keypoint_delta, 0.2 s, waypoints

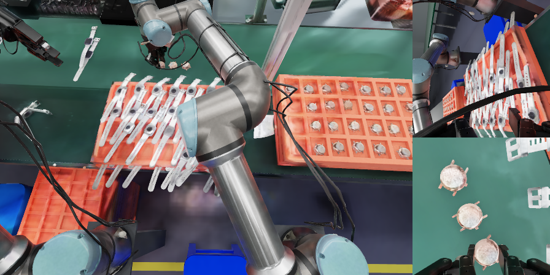R -205 735 664, -1 100 1, -43 1 -90, 35. L -455 497 470, 78 50 -38, -45 87 22, 53. Camera 755, 0 92 39, 100 0 0

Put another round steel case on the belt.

R500503500506500511494500490 L500500500502496499498504501
